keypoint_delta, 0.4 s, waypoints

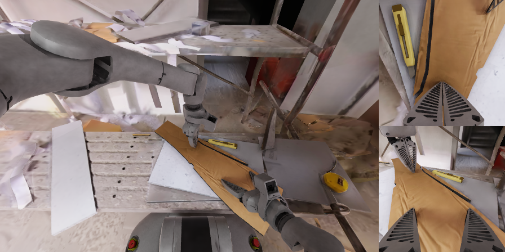R 202 604 300, -22 57 79, 96 0 27, 119. L 25 591 460, 3 100 -1, -42 0 -91, 0. Base. Camera 630, 0 71 71, 100 0 0

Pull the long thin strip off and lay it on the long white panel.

R500501499506502502497502499 L500503500500501500500500500 B500500500
